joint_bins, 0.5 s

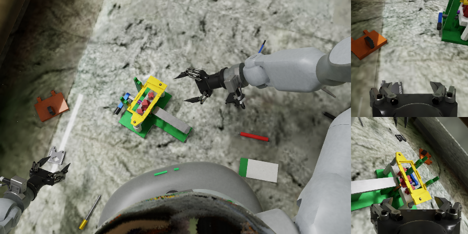R joints 21 52 -113 75 20 33 5, 466 -94 204, 16 78 -60, 79 27 56, 89. L joints 70 -21 19 -78 -54 -11 12, 321 395 88, 55 -36 -75, -51 -86 4, 80. Camera 115 -5 1261, 24 -5 -97, -20 -98 0

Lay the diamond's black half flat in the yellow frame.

124 124 137 128 125 126 122 235 119 124 128 138 127 150 129 208
